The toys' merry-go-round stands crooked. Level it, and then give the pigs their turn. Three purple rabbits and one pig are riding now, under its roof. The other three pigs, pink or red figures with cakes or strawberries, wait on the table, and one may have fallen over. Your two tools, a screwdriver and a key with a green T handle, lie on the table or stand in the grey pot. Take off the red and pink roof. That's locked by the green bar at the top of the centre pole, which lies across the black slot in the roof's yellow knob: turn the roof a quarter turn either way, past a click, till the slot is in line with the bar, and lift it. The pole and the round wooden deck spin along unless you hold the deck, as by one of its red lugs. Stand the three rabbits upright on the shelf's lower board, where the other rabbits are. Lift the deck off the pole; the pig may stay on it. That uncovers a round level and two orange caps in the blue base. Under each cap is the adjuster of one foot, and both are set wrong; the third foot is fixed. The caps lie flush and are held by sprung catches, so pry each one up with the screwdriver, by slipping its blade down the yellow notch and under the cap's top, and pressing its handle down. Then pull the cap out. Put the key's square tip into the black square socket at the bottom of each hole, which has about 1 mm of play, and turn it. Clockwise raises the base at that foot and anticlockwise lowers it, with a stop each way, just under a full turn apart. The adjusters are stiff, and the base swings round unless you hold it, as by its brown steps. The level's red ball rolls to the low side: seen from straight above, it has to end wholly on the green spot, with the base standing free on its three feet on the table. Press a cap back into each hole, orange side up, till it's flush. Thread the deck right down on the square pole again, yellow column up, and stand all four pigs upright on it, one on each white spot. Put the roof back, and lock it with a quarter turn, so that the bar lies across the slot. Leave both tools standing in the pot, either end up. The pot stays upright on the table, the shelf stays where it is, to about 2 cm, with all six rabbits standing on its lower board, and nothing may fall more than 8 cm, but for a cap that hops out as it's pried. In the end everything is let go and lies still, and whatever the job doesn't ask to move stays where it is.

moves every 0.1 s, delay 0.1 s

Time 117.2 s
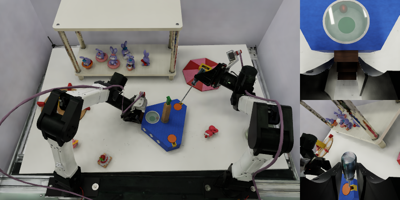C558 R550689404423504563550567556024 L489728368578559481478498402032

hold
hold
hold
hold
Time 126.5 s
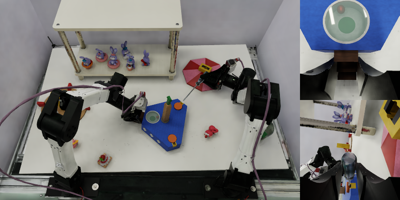C558 R561713418416502555510599513024 L490728369579559481478498402032

R500478504503500500490
R500477504503500500490
R500478504503500500490
R500482503
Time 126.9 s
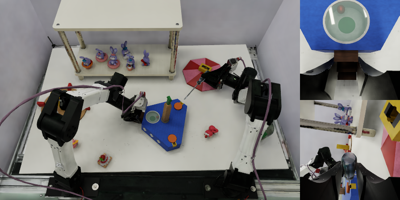C558 R561710418416501555511598515024 L490728369579559481478498402032

R500490502
hold
R499506499497500501490
R499506499
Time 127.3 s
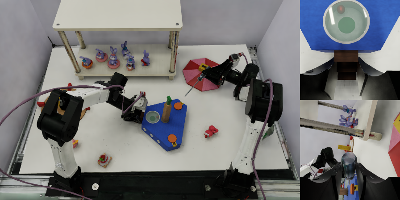C558 R561706419416500555511598517024 L490728369579559481478498402032

R499506499
R499505499
R499505499
R499505499
R499505499
R499505499
R499505499
R499505499
R499505499
R500505499
R500504499
R500504499
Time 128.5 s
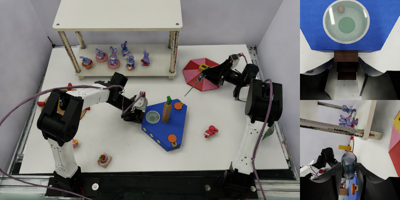C558 R561706419416500555511598516024 L490728369579559481478498402032

R500503500
R500503500
hold
hold
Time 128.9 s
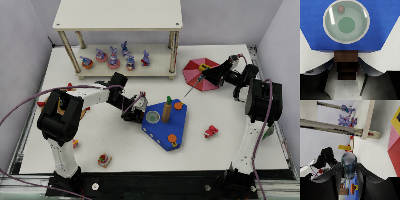C558 R561708419416501555511598515024 L490728369579559481478498402032

hold
hold
R498494489505498495490 L498500497499506500490
R495489478510496491490 L497501495498511501490
R492474459517494486490 L498500500498515501490
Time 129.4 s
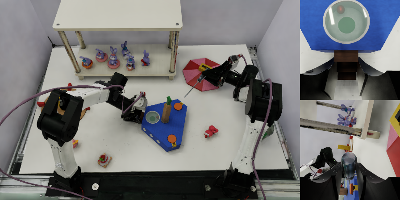C558 R561710417416503554512598515024 L489728368577560479475498403032

R491451446526492482490 L500500505498515500490
R490436438533491479490 L503501509499512499490
R490435435537490478490 L505501511500509499490
R490449435535490479490 L504501507500506499490
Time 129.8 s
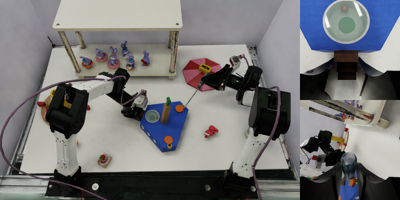C558 R557694401414505551529587539024 L490728372574560469463498407032

R490464436531491481490 L503500505500504499490
R486475436530489482490 L502500503
R482480435530488482490 L502500502
R476483433534485482490 L502500502
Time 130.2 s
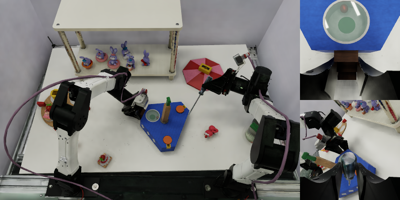C558 R553682383412508547541562566024 L490728373573560467460498408032

R469486430535481483490 L502500502
R464491427537478484490 L502500502
R463494428537476485490 L502500502
R465498428536475487490 L502500502
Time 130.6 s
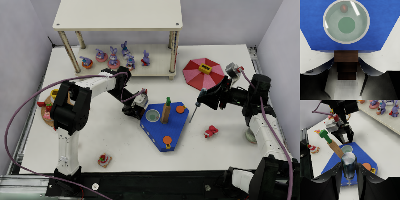C558 R542677364407510535536524590024 L490728373573560466459498409032

R466499429536474488490 L501500502
R469502430535474490490 L501500502
R471503431535473490490
R475505434534474490490
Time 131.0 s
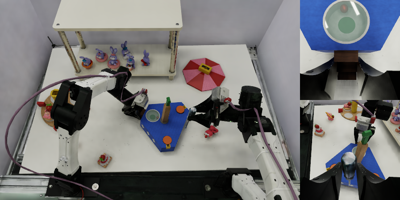C558 R530674343402514514512484598024 L491728373573559466459498409032

R479506438534474489490
R483510443534474487490
R485513447533474486490
R489513455531476486490
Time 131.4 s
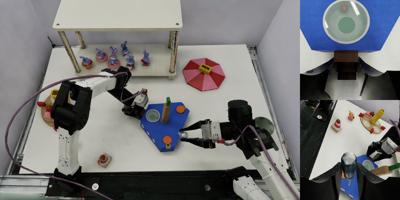C558 R522677322404525490479452585024 L491728373573559466459498409032

R491512462530477487490
R495510472525481489490
R496508479521484491490
R497508486515489495490
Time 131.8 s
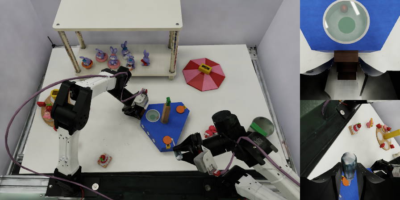C558 R519683309412541475453438563024 L491728373573559466459498409032

R497509490511491497490
R499511494505495499490
R500515495501497499490
R501511497
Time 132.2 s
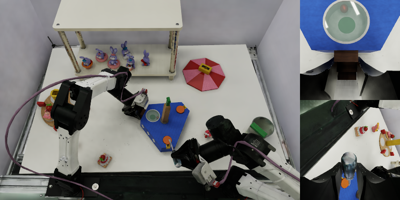C558 R518688307416547472446436555024 L491728373573559466459498409032

R500503497
R499495498501499503490
R498495498501499503490
R499496498501499503490
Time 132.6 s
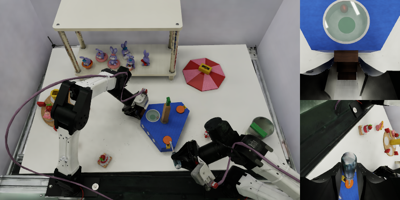C558 R519689307416547472446436555024 L491728373573559466459498409032

R499496498
R499497498
R499497498
R499498498
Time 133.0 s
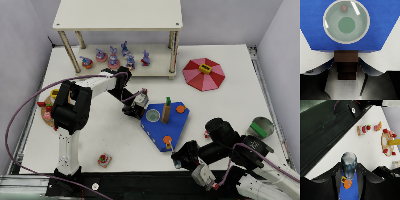C558 R518689307416546473447434553024 L491728373573559466459498409032

R500499498
R500499498
R500500498
R500500498
R500500498
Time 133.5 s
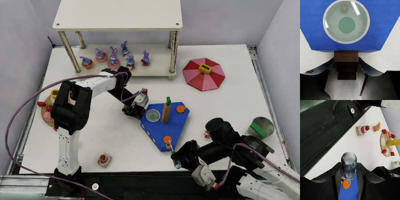C558 R518688307415546473447434553024 L491728373573559466460498409032

hold
hold
hold
hold
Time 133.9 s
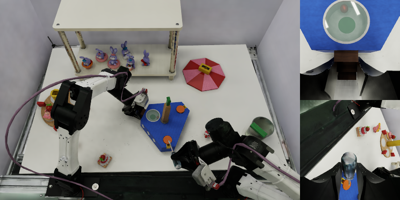C558 R518688306415545472447434553024 L491728373573559466460498409032

R499503499498499498490
R498507499497498496490
R497509498496498495490
R496511498495498494490
R498507498497498496490
R499503500
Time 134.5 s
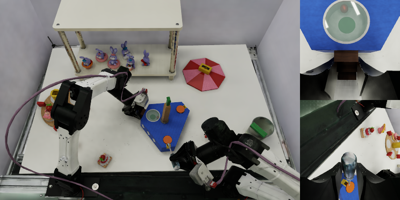C558 R517691305418548468443439555024 L491728373573559466460498409032

hold
hold
hold
R500502501499500498490
R499505501498500497490
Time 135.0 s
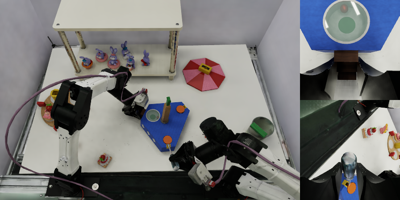C558 R517692306419548468442440556024 L491728373573559466460498409032

R498506502497500496490
R498507502497500496490
R499504501
hold
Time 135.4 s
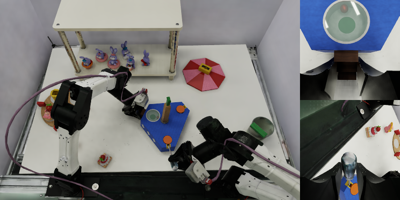C558 R516694306420550466440444557024 L491728373573559466460498409032

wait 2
R499501501499500498490
R498502502498500497490
R496503504497500496490
R496503505496500496490
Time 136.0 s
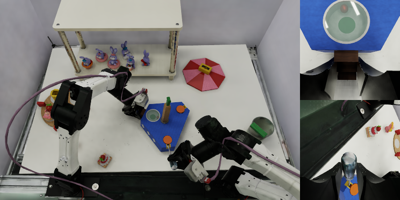C558 R516694307421551465440445558024 L491728373573559466460498409032

R497503505497501496490
R497502505497501496490
R498502506497502497490
R498501507497502497490
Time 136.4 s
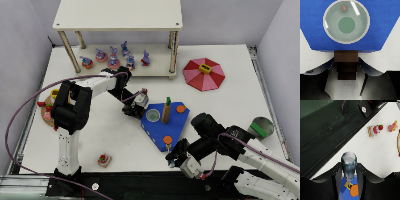C558 R514695308423552464438449559024 L491728373573559466460498409032

R499501505498502498490
R500500503
hold
R501499502
